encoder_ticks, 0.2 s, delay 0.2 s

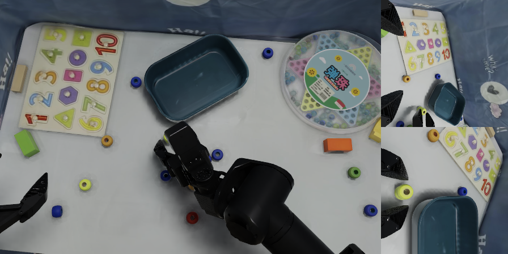R joints -12 -16 48 -113 -39 56 -29, 381 84 36, 56 41 -72, 59 -81 0, 45. L joints 57 8 49 -161 27 48 -33, 267 333 222, 78 -22 -59, -28 -96 -2, 92. Camera 193 16 878, 25 2 -97, 10 -100 0
1915,1861,2597,760,1609,2690,1713,45,2700,2136,2601,212,2355,2597,1676,92

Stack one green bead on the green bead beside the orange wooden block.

1950,1892,2517,638,1510,2863,1599,40,2700,2136,2601,212,2355,2597,1676,92
